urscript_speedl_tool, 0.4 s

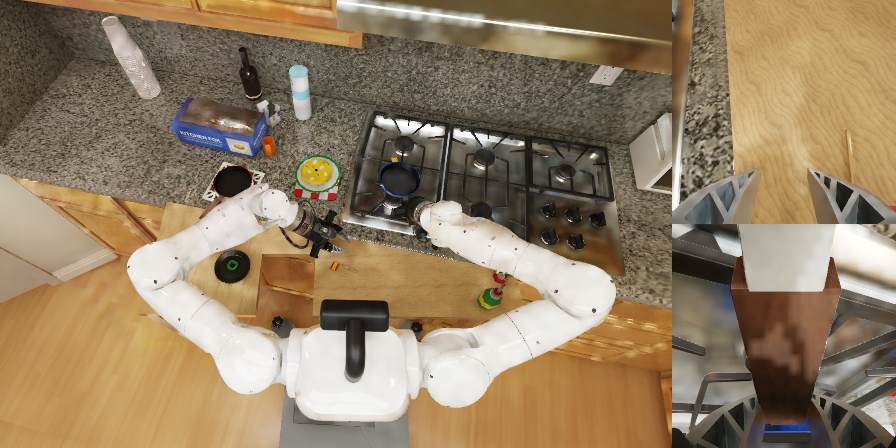R 216 1021 624, -16 74 65, -98 -7 -16, 22. L 14 1041 483, 69 72 -10, -41 27 -87, 27. Camera 1102, -1 88 47, 100 1 0

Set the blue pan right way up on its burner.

speedl(in_tool([0.035, 0.001, 0.033, 0.05, 0.02, -0.10]), a=5) # right
rq_move(255) # right
speedl(in_tool([-0.027, 0.048, -0.007, -0.29, -0.01, -0.17]), a=5) # left
rq_move(178) # left
